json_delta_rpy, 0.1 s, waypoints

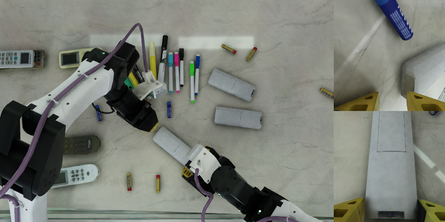R 186 -58 15, 47 58 -66, 77 -64 -1, 44. L 280 55 19, -44 -50 -75, -47 -59 66, 23. Camera 151 -1 847, 20 1 -98, 0 -100 -1

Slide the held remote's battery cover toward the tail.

{"right": {"position": {"x": 0.5, "y": 0.5, "z": 1.0}, "rotation": {"roll": 0.2, "pitch": -0.2, "yaw": 0.0}, "grip": 0.36}, "left": {"position": {"x": -3.9, "y": -3.1, "z": 17.2}, "rotation": {"roll": 2.7, "pitch": -0.8, "yaw": -0.4}}}
